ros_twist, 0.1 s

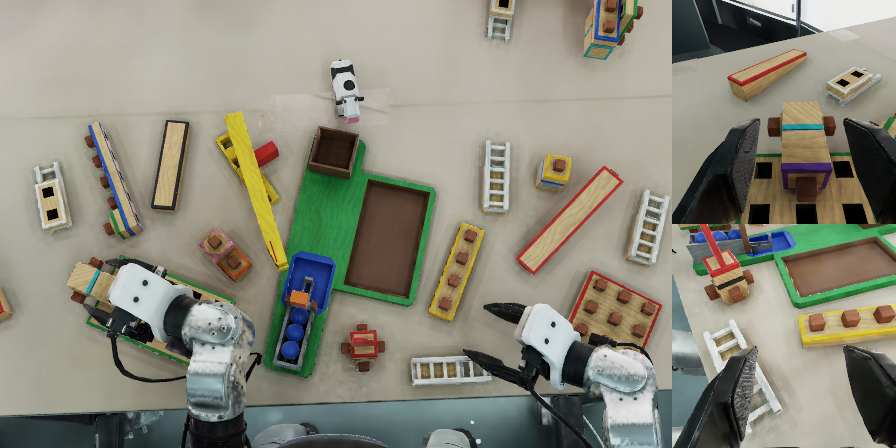R 218 -172 54, 40 79 -46, 87 -49 -8, 56. L 280 276 81, 39 89 -24, 91 -41 -1, 53. Camera 78 5 928, 31 -1 -95, -2 -100 0

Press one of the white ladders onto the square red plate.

right_twist: {linear: {x: -0.041, y: 0.021, z: 0.028}, angular: {x: -0.32, y: 0.01, z: 0.62}}
right_gripper: {position: 0.056}
left_twist: {linear: {x: -0.001, y: -0.011, z: 0.023}, angular: {x: -0.07, y: -0.02, z: -0.21}}
left_gripper: {position: 0.054}
